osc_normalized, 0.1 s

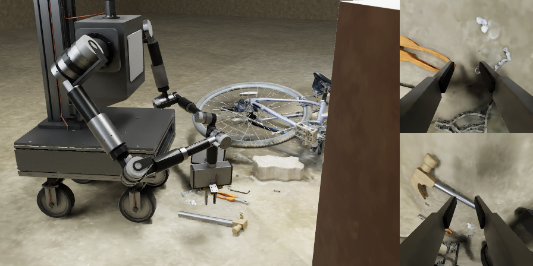R 410 -192 130, -3 10 -99, -94 -35 -1, 26. L 363 108 64, -7 -33 -94, -100 5 5, 37. Camera 535 -1711 970, -10 93 -34, 99 11 0

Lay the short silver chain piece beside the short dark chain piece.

[0.000, 0.000, 0.000, 0.000, 0.000, 0.000, 0.35, -0.067, 0.015, 0.004, -0.029, -0.004, -0.185, 0.24]
